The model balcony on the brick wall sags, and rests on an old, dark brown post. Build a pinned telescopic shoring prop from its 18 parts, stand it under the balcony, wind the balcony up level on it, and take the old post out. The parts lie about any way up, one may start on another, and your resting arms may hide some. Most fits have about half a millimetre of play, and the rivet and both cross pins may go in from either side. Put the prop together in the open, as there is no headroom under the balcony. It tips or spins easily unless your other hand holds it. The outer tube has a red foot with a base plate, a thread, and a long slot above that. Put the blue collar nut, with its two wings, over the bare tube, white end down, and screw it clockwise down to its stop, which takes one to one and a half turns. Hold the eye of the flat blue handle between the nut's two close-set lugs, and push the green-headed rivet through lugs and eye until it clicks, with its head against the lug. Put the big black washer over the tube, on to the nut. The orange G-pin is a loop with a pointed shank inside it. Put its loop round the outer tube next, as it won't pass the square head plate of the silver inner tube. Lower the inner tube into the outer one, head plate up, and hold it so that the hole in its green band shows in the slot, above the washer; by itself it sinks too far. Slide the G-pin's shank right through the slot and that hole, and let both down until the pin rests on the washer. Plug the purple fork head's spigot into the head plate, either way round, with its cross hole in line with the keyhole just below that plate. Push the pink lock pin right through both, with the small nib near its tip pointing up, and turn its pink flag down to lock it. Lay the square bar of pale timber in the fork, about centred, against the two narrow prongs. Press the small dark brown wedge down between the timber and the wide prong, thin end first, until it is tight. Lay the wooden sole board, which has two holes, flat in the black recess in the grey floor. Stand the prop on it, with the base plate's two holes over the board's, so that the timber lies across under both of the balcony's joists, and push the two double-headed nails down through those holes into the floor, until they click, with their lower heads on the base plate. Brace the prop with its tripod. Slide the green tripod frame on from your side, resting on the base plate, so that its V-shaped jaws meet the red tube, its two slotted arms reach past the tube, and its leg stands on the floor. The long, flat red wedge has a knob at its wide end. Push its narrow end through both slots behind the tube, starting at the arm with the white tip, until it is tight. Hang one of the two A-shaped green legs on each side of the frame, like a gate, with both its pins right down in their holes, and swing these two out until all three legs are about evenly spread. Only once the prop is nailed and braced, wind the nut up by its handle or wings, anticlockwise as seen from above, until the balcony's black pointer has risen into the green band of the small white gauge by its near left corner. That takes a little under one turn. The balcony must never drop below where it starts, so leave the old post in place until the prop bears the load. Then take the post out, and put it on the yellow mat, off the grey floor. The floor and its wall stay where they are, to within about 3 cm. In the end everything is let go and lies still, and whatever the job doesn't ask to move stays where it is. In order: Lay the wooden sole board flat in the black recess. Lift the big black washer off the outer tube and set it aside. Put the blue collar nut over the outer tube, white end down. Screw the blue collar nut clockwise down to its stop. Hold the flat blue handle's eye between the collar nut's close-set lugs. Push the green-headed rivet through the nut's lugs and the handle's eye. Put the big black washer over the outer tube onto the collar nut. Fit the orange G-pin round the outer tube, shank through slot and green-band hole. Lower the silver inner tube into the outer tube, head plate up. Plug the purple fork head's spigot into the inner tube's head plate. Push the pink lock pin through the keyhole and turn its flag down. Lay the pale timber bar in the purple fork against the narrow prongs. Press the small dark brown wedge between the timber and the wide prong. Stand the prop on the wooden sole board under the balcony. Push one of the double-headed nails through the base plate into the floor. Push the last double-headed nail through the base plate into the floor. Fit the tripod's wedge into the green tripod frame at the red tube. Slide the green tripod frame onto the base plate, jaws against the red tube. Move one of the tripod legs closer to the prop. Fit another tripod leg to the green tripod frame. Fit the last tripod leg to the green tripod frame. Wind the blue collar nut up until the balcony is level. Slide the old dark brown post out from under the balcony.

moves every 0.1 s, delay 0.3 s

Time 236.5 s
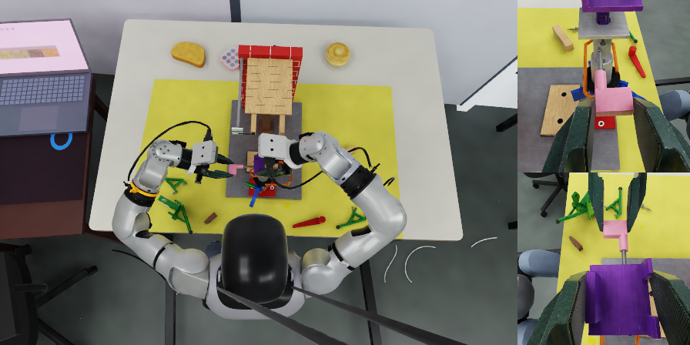C573 R502693317427568501502501600043e563662282 L488704317588548494494498400026e429697282

R500510499
R500509499
R500507499
R501507499
R501507499501499499490
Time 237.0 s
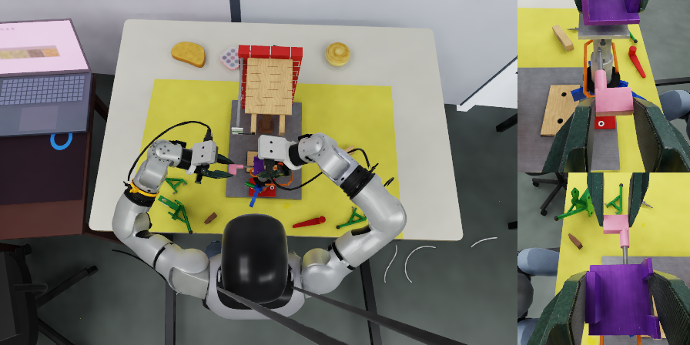C573 R502696317427568500501501600043e564663282 L488704317588548494494498400026e429697282

R500507499
R500505500
R500504499
R501504499
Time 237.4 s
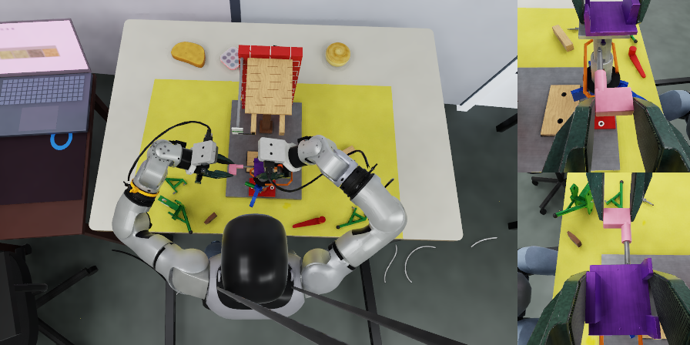C573 R502698317427568500501500600043e564664282 L488704317588548494494498400026e429697282

R501504499
R501504499
R501504499
R501503499
R501503499
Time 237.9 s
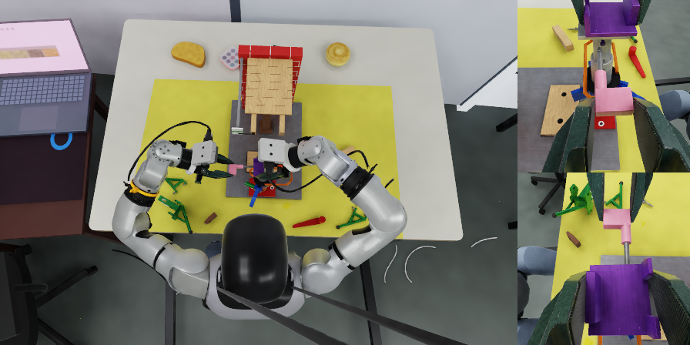C573 R502698317427568501500499600042e565664282 L488704317588548494494498400026e429697282

R501502500
R501502500
R500502499
R500502499
R500502499
R501503500
R501502500
R500502499
R500502499 L503501499501499501490
R500502499 L505502497
R501502500 L506503495502498501490
R501502500 L505502496
R500502499 L503501498
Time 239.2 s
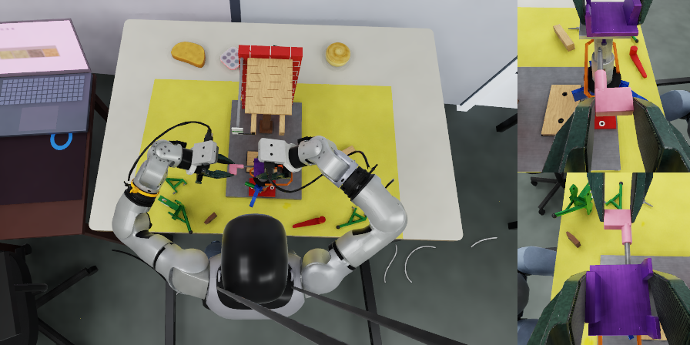C573 R502698317427568501501499600043e565664282 L488704317587548495495498400026e429697282

R500502499
R500502499
R501502500
R501502500
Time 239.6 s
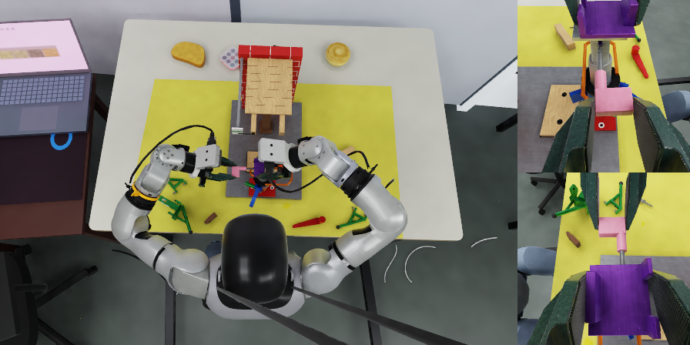C573 R502698317427568501501499600043e565664282 L489705316587549497497500400026e429697281

R501502499
R500502499
R500502499
R501502500
R501502500
R501502500
R500502499
R500502499
R500502499 L502500500
R501502500 L504500500
R501502500 L505500499
R501502500 L506500499
R500502499 L506500499
R500502499 L507500500
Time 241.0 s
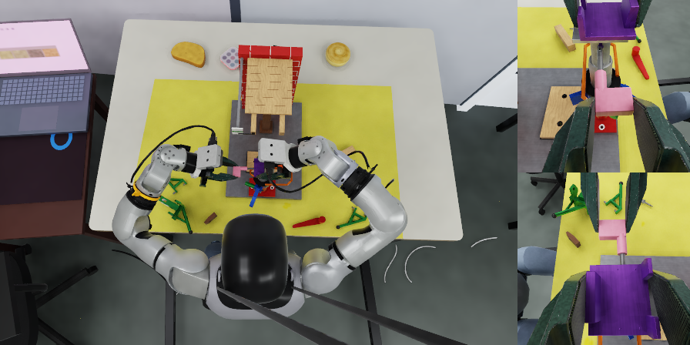C573 R502698317427568501501499600043e565664282 L490705316587549497497500400026e429698282

R500502499 L504500500
R501502500
R501502500
R501502500
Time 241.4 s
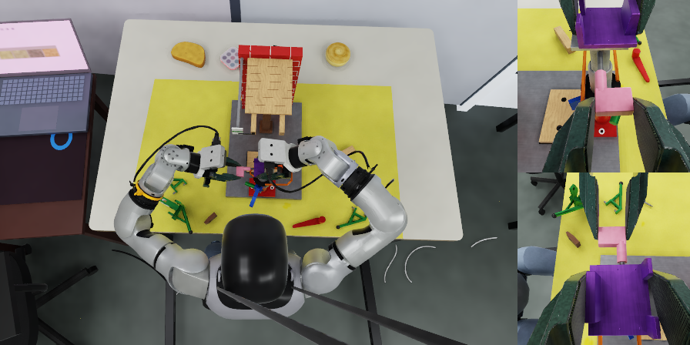C573 R502698317427568501501499600043e565664282 L492705316587549497497500400026e430698283

R500502499
R500502499
R500502499
R501502500
R501502500
R501502500
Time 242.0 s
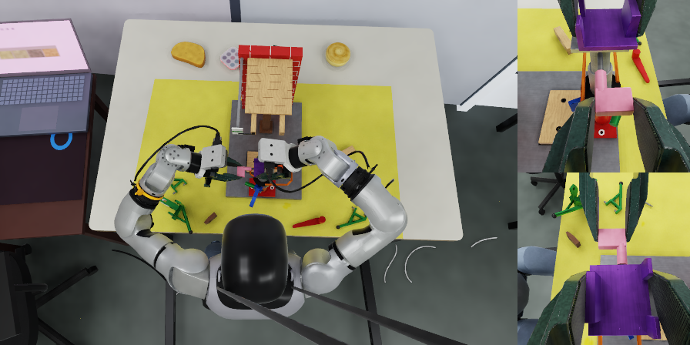C573 R502698317427568501501499600043e565664282 L493705316587549497497500400026e430698283

R500502499
R500502499
R501502499
R501502500 L503500500
R501502500 L506500500
R500502500 L508500500
R500502499 L508500500
R500502499 L508500500
R501502499 L508500500
R501502500 L508500500
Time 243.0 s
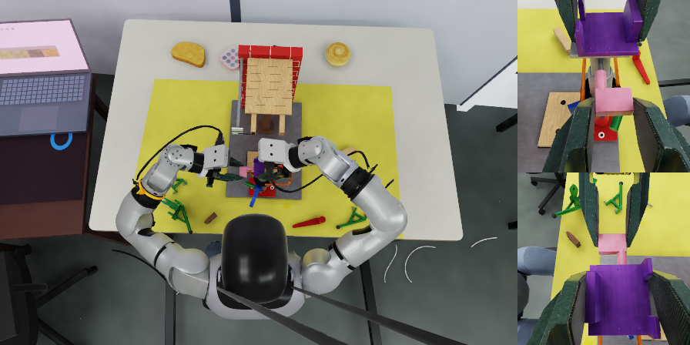C573 R502698317427568501501499600043e565664282 L494705316587549497497500400026e431698284

R501502500 L508500500
L506500500
R500502499 L503500500
R500502499
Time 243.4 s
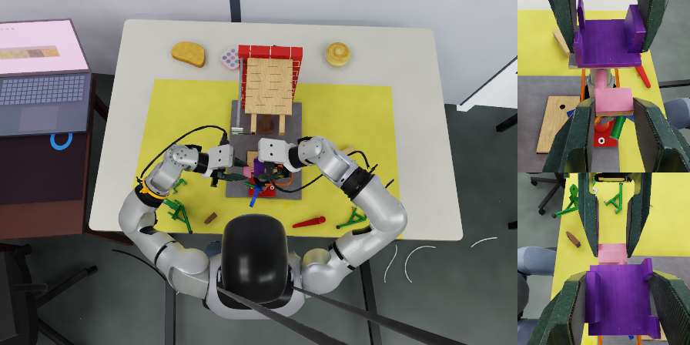C573 R502698317427568501501499600043e565664282 L497705316587549497497500400026e432698286

R501502500
R501502500
R500502500
R500502499
R500502499
R501502499
R501502500
R501502500
hold
R500502499
R500502499 L501501500509500499490
R500502499 L501502500517500499490
R500502500 L501502500523500500490
R500502500 L501502500524501500490
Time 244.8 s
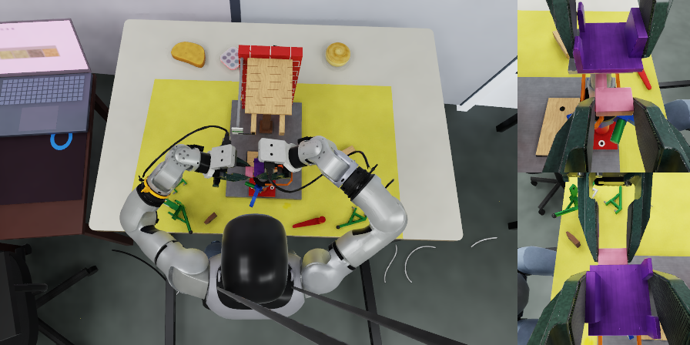C573 R502698317427568501501499600043e565664282 L498705316587549498497500400026e432698286

R500502499 L501502501524501500490
R500502499 L501502501525501500490
R500502499 L501502501525501500490
R500502500 L501502501525501500490
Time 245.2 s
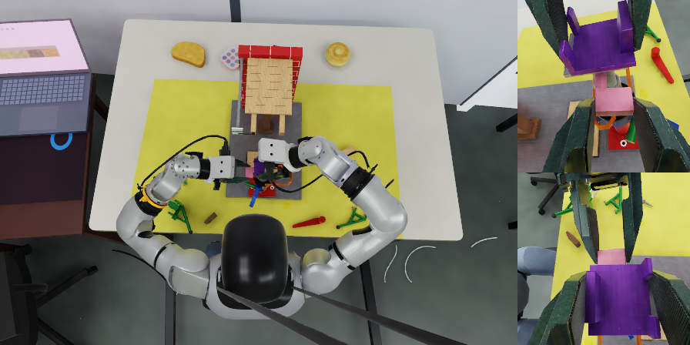C573 R502698317427568501501499600043e565664282 L498706316588547510498524403026e429701282

R500502500 L500502501524501501490
R500502499 L500502501524501501490
R500502499 L500502501524501501490
R500502499 L500502502525501501490
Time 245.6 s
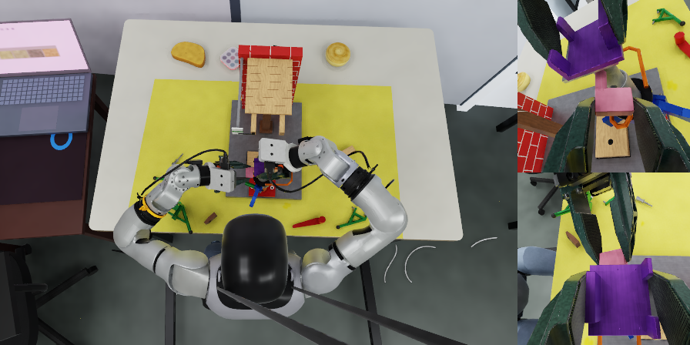C573 R502698317427568501501499600043e565664282 L498706316588542522497551414026e427704277

R500502499 L500502502525501501490
R500502499 L500503501525501501490
R500502499 L500503502524500501490
R500502499 L500503502524500501490
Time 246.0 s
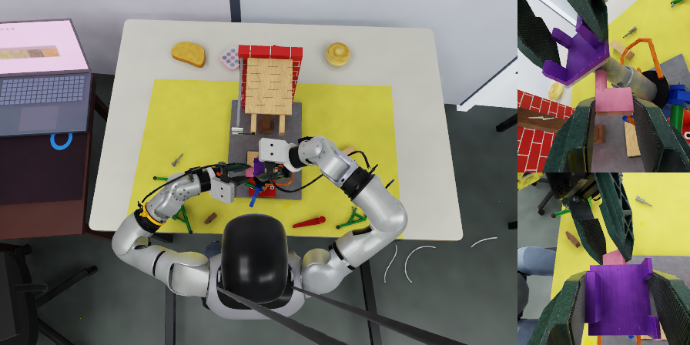C573 R502698317427568501501499600043e565664282 L498707317588534533497573432026e426707273

R500502499 L500503502524500501490
R500502499 L500503502524500501490
R500502499 L500503502524501501490
R500502499 L500503502524501501490
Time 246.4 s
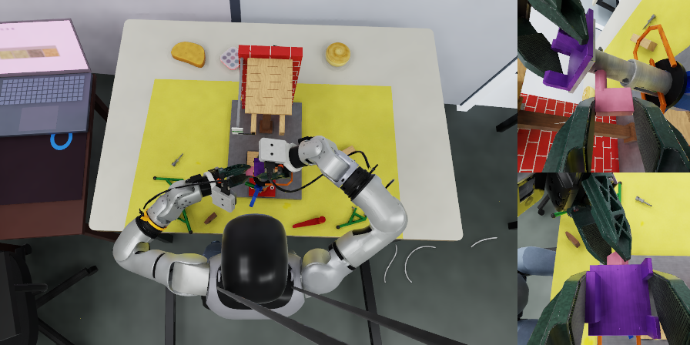C573 R502698317427568501501499600043e565664282 L498707318588523541497590456026e426710269

R500502499 L500504502523500501490
R500502499 L500504502523500501490
R500502499 L500504501515500502490
R500503498 L500504500507500502490
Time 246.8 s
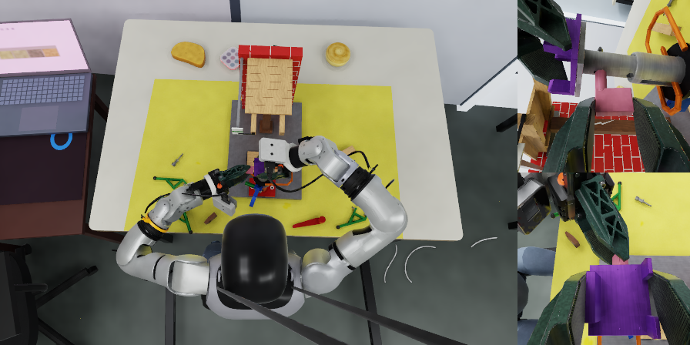C573 R502698317427568501501499600043e565664282 L498707318589509545498599484026e427714266

R500503498 L500504499
R500502498 L500504499
R500502499 L500504499
R500502499 L500504499
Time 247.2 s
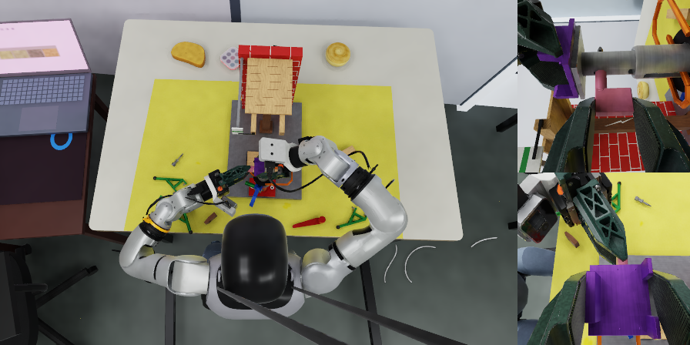C573 R502698317427568502501499600043e565664282 L498707319589502546497600501026e428716265

R500502499 L500504499
R500502499 L500504500
R500502499 L500503500
L500503500
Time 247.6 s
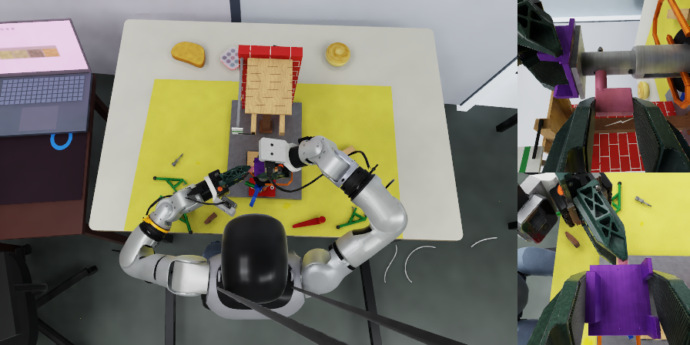C573 R502698317427568501501499600043e565664282 L498707319589501546498600501026e428716265

L500503500
L500503500
L500503500
L500503500
L500503500
L500503500
L500503500
L500503500
R500502499500500500514 L500503500499500501514
R500502499500500500508 L500503500499500501508
R500501500500500500505 L500502500499500501505
R500498501
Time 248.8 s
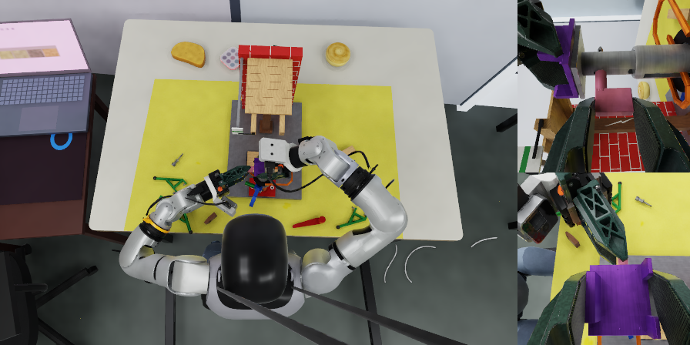C573 R502698317427568501501499600043e565664282 L498707319589501546498600501027e428716265

R501498501
R501498501
R500499501
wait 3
R502497502 L499498499
R503496503 L497496499
R505493503 L493496496
R507490502 L490496494
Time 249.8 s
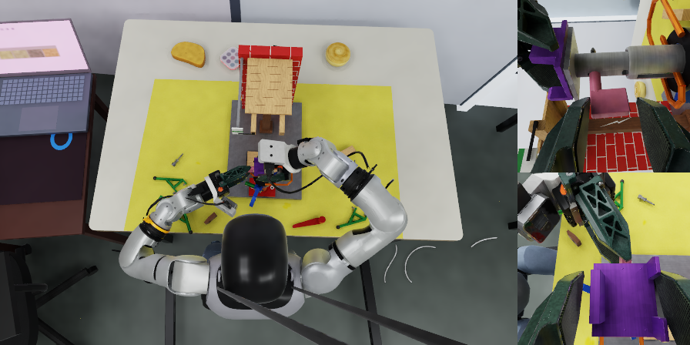C573 R502699316427568500501500600050e565664282 L498708319589503546496600500034e428715265

R512483500 L483495490497500497500
R516477500 L477492489495500496500
R523477496503498497500 L477488494489498494500
R529481493505496494500 L481484501484496492500
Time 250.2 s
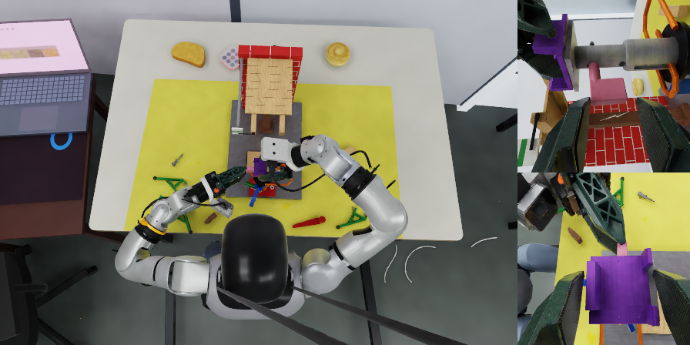C573 R504699317428569500501501600050e565664282 L495708318588505547495600500034e426714263

R534497497506495492500 L485485505483495491500
R536511501506494491500 L487488506484495492500
R536519504507492490500 L488490505485495493500
R524513503506494493500 L491493505490496495500
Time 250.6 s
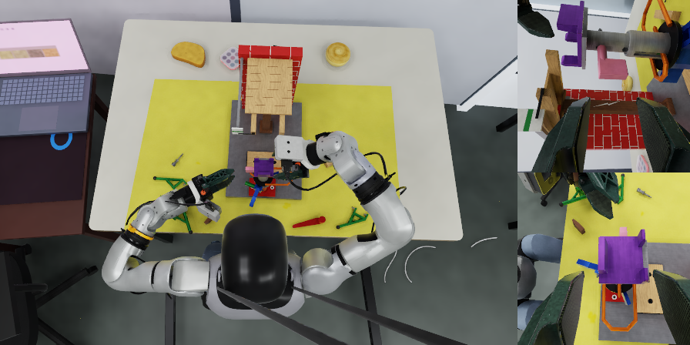C573 R513691315430572500499498600050e568663277 L487706316587508549499599485034e422706257

R524514503506494493488 L491493505490496495500
R528516503506493493488 L491493505489496495500
R535521505506493491493 L488493506486495494500
R524514504505494494500 L491494505490496495500
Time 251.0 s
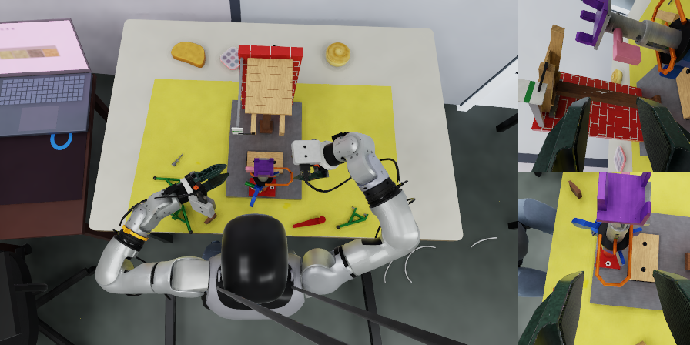C573 R524696316438578501492493599047e571666274 L484703317585511552506595469034e421702256

R523514504506494493500 L491495505490496495500
R527516505506493492500 L489497506489496495500
R533521506507492490500 L487497507486495494500
R523514505505494493500 L490497506491496496500
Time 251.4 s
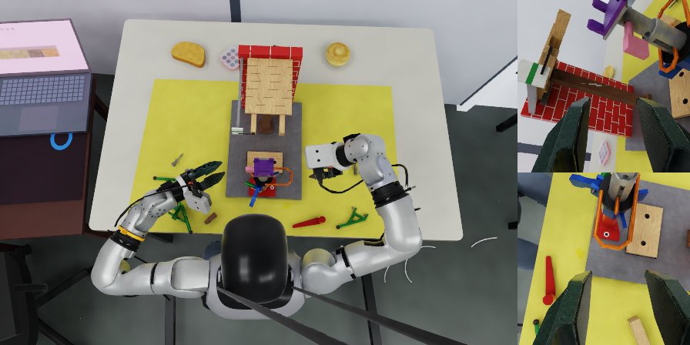C573 R534702318445583501486489598038e573668273 L481702318584514553512590457034e420699255

R521515506505494491500 L490499505490496495500
R524519509505494488500 L488501506487495495500
R525522511506493486500 L487502506486495495500
R524522514506493485500 L486505507485494494500
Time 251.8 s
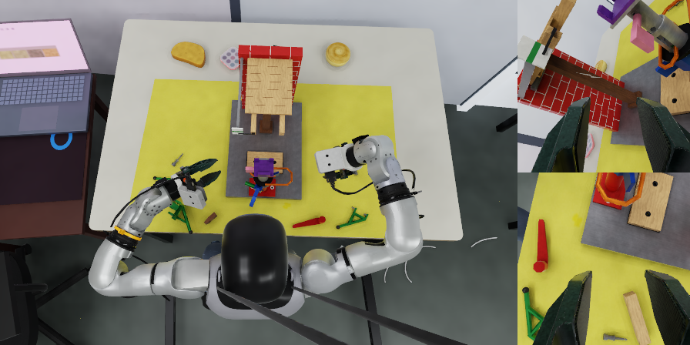C573 R544709319453588503479486597038e574671273 L478701319583518554517582446034e420697254

R524524517506493483500 L484509508483493493500
R518519513505495486500 L487508507486494495500
R517520515505495485500 L486513507485494495500
R517523518505495482500 L484520507482494494500
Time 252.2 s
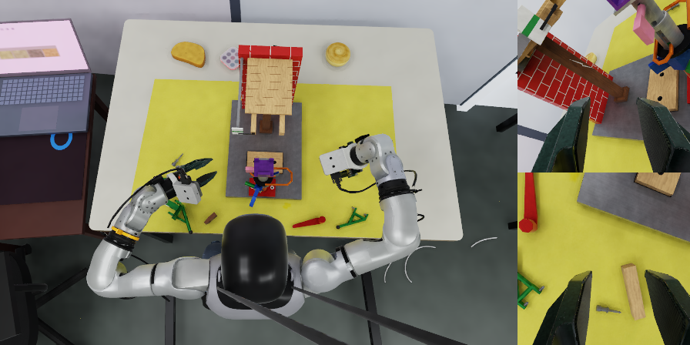C573 R553717323469595505470485594038e574672275 L475703320581523554524571434034e420695254

R520527522505495479500 L481529508478493492500
R521527523506496478500 L481533508478492492500
R520527524506496478500 L481537508477492492500
R521526524506497477500 L481539507477492493500
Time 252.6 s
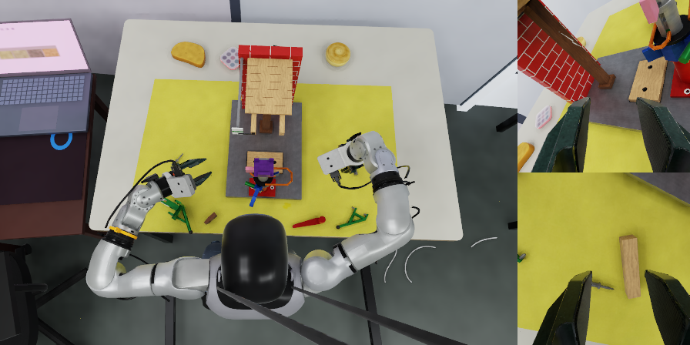C573 R559726329488599509463487592038e571673280 L471709322580529553532555423034e420695254

R520523522505497479500 L482537507478493493500
R519519519505498481500 L484534505481494494500
R516515516504498485500 L486528504484495496500
R511507510503499491500 L490518503490496498500
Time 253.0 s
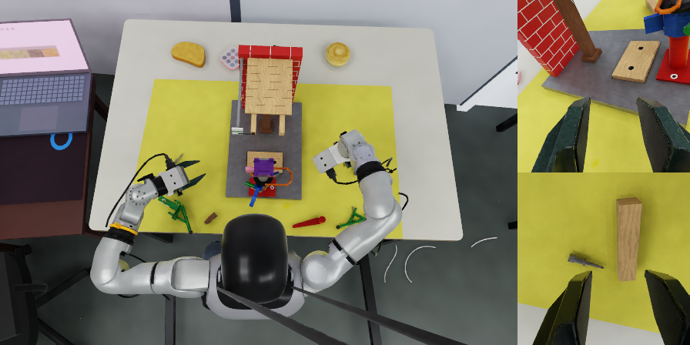C573 R565736337515598514455494589038e566675288 L465721324578535551542530414034e420699256

R509505509503499492500 L492513503492496498500
R508505508502498493500 L493511503493497497500
R508507508502498492500 L493511503494497497500
R508505507502499494500 L493510503495497498500
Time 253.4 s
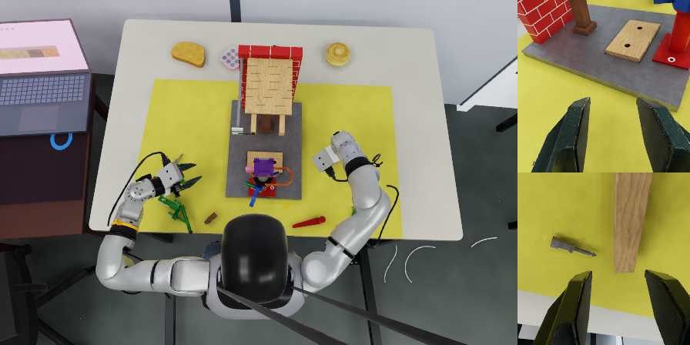C573 R569742341529594518453498588038e563679292 L461730325578540548547514413034e421702258

R507504506501499494500 L494509503495497499500
R507503506501499494500 L495507503495498499500
R506503505501499494500e499508502 L495508503495498498500
R507503505502499495500e499508502 L495508503496497498500
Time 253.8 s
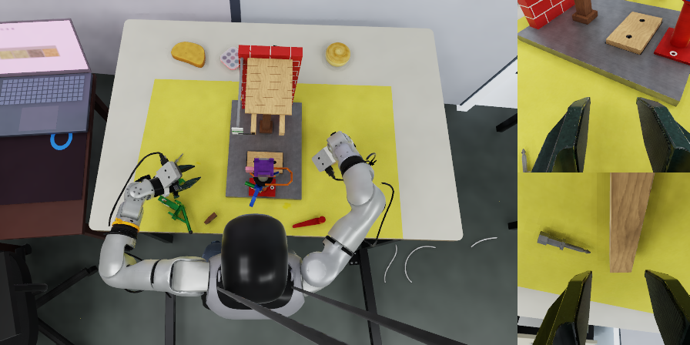C573 R571745344537591521452500587038e561681294 L460734325578542547550505413034e422705259

R504500505502498497500 L496505503497498499500
R502496504 L497501502
R501498502 L498500502
R501498501 L498500501
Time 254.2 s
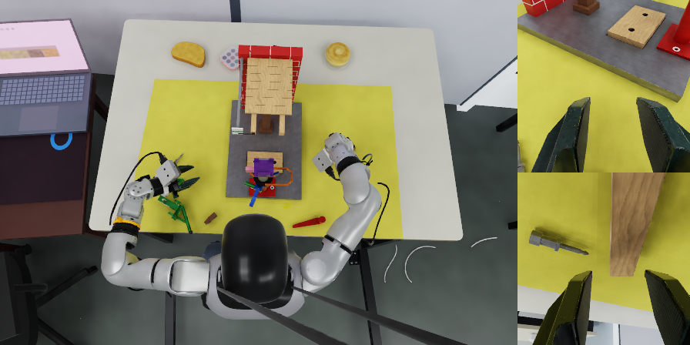C573 R572747345542588522451502587038e560684295 L458737326578543546551499414034e422706260

R500498501 L498499502
R501498501 L498499502
R501498501 L498499502
R500498501
R501498501
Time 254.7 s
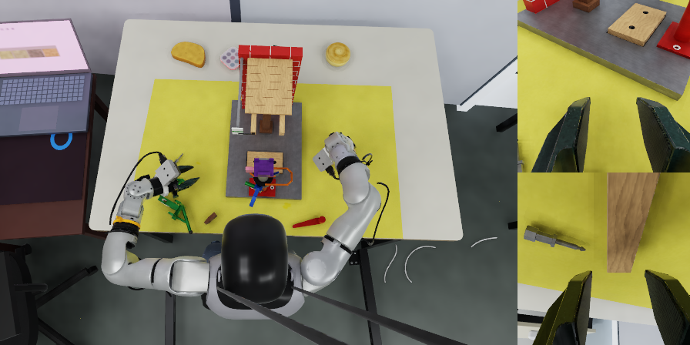C573 R573747346542588523451501587038e560684296 L458737326578543545551498414034e422706260

hold
hold
hold
R503505502
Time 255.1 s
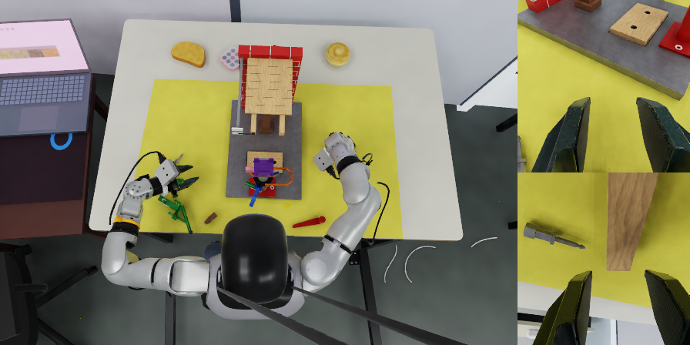C573 R573747346542588523450502586038e559684296 L458737326578543546552499414034e422706261

R506510504501501501500
R507513505
R504512504
R502509504
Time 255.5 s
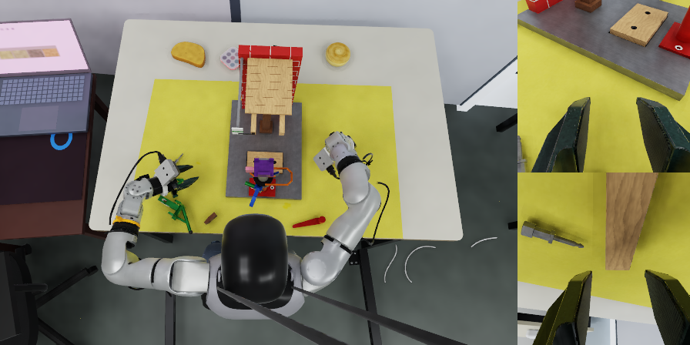C573 R574747346542587523450501587038e559685296 L458737326578543546552499414034e422706261

R502508503
R502508502
R502509501
R502509501
